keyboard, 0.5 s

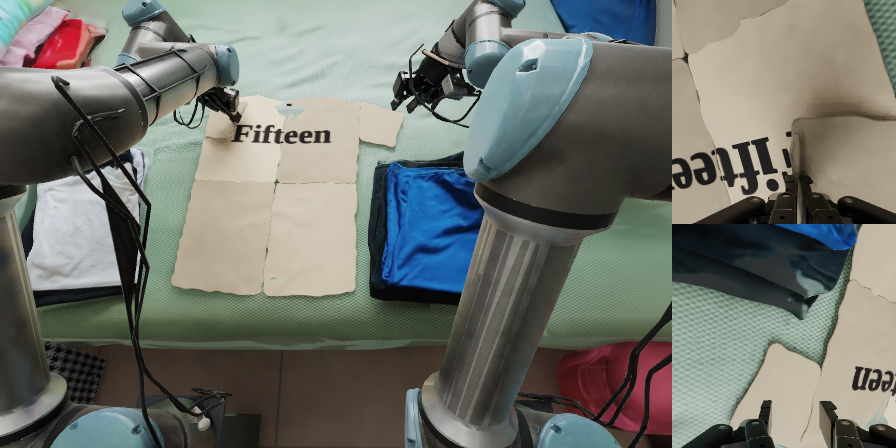R 143 688 658, -46 89 5, -88 -44 -20, 42. L -283 746 688, 35 94 -2, -89 34 32, 6. Camera 802, -2 90 44, 100 3 0

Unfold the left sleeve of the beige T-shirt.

R> x1 L> a2 r3 l2 x6
